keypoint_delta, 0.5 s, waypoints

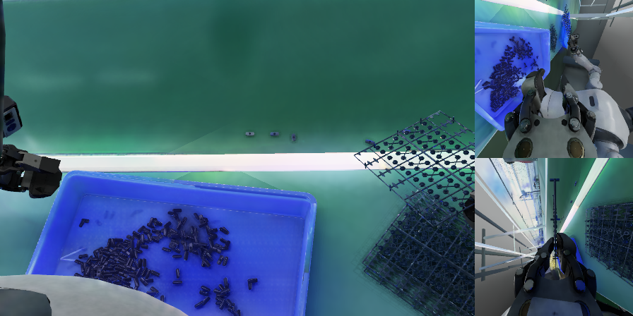R 253 689 352, -41 32 85, 13 95 -30, 5. L -355 649 410, 95 31 -1, 31 -95 0, 28. Camera 858, -10 84 54, 99 12 0

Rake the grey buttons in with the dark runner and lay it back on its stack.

R566568443437489459439481466 L500500500502496500499505500
